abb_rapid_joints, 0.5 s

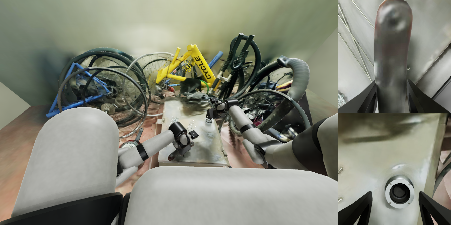R joints -16 18 -8 -82 17 61 -8, 611 -238 338, 46 10 -88, 18 -98 -2, 56. L joints -8 24 -53 -117 18 84 2, 353 -9 318, 11 -17 -98, -84 -55 0, 34. Torso joints 218. Base. Camera 66 64 935, 69 1 -72, 3 -100 0
T_ROB_R: MoveAbsJ [-16.4,18.3,-8.4,-81.6,17.2,60.8,-8.3], vmax, fine, tool0;
T_ROB_R: g_MoveTo 55.6;
T_ROB_L: MoveAbsJ [-8.0,24.5,-53.1,-116.8,17.5,83.9,1.8], vmax, fine, tool0;
T_ROB_L: g_MoveTo 34.4;
Set_torso [218.2];
Set_base [0.0,0.0,0.0];

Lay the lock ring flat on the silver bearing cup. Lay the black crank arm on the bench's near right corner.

T_ROB_R: MoveAbsJ [-10.5,24.9,-2.8,-98.7,23.4,66.2,-5.9], vmax, fine, tool0;
T_ROB_R: g_MoveTo 55.9;
T_ROB_L: MoveAbsJ [-9.7,14.5,-56.1,-108.6,15.5,85.1,2.3], vmax, fine, tool0;
T_ROB_L: g_MoveTo 0.0;
Set_base [0.0,-0.1,-0.1];
